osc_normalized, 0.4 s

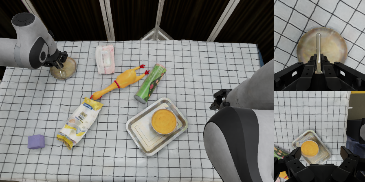R 333 -263 312, -1 0 -100, -100 1 1, 85. L 670 350 51, 6 4 -100, 46 -89 -1, 9. Camera 219 -26 830, 38 -1 -93, 1 -100 2

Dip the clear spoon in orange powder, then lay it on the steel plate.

[0.000, 0.000, 0.000, 0.000, 0.000, 0.000, -1.00, 0.005, 0.005, -0.026, 0.000, 0.000, 0.000, 0.81]
